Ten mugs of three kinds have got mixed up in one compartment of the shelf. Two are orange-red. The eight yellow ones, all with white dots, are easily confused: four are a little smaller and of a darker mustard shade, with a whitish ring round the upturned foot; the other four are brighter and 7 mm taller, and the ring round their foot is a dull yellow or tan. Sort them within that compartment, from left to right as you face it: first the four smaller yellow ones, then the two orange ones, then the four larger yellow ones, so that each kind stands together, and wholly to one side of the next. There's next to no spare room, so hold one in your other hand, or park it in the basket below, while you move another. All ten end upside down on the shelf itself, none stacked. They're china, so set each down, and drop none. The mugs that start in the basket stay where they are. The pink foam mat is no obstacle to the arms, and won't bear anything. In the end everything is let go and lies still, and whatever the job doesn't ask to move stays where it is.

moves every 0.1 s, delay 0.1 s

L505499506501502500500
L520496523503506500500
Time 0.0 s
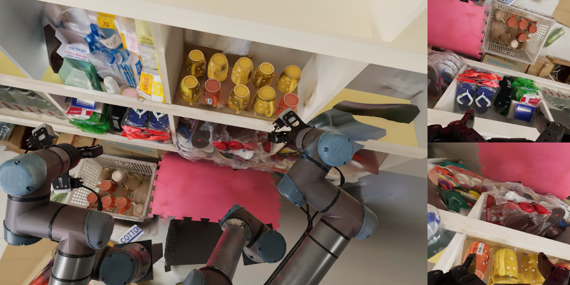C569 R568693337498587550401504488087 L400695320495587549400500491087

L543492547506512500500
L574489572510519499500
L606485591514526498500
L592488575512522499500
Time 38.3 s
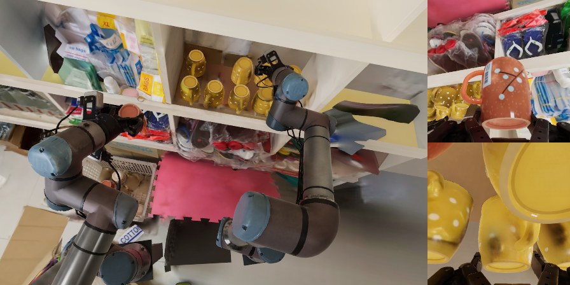C569 R565709419497564576400500496072 L441677345532564569409500542064

R500505501500500501515
R500503501500500500515
R501502501500500500515
R501502500500500500515
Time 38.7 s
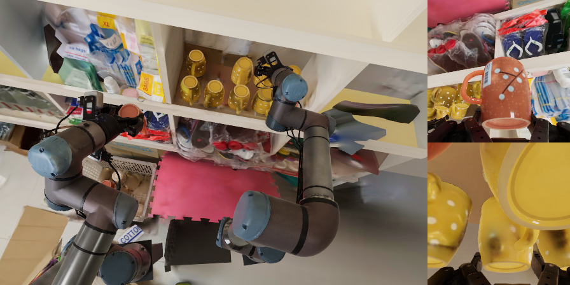C569 R565710419497564577400500496085 L441677345532564569409500542064

R501502500
hold
hold
hold
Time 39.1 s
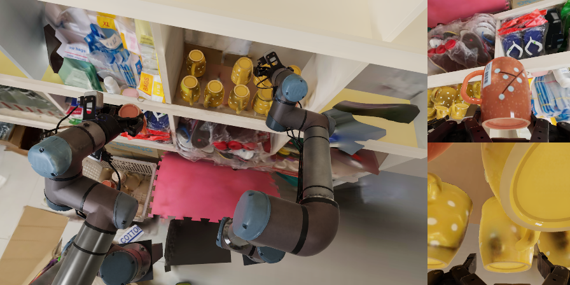C569 R565710419497564576400500496087 L441677345532564569409500542064

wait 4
R500495497
R500490495
R501479488
R501468483
R501471485
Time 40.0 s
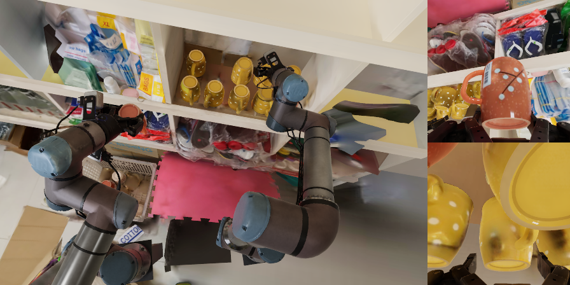C569 R565708418497565576400500496087 L441677345532564569409500542064

R501477489
R500485494
R500491497
R500495498
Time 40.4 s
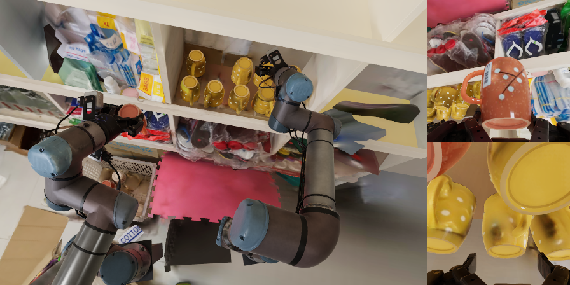C569 R565703415497565576400500496087 L441677345532564569409500542064

R500496499
R500497500
hold
hold
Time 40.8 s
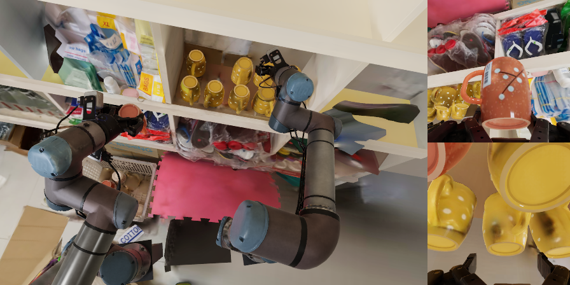C569 R565702415497564576400500496087 L441677345532564569409500542064

hold
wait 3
R496502497499501500500
R484504490498504500500
R467506479497509500500
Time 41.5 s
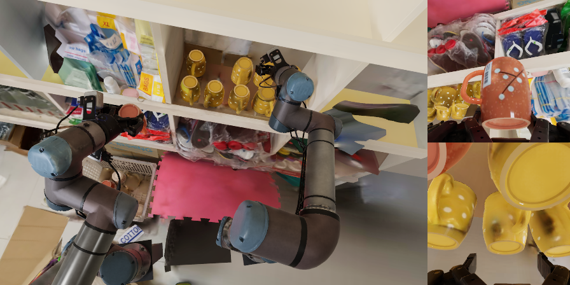C569 R565702415497564576400500496087 L441677345532564569409500542064

R451508465496514500500
R438507451496519500500
R433504439497522500500
R434501431500524500500
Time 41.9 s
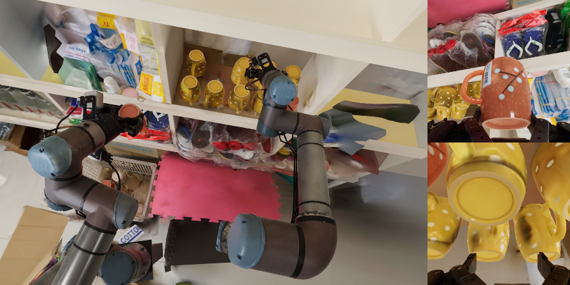C569 R555703408505567574400500506087 L441677345532564569409500542064

R440497429502523499500
R451494435504520499500
R465494448504516499500
R478495464503510499500
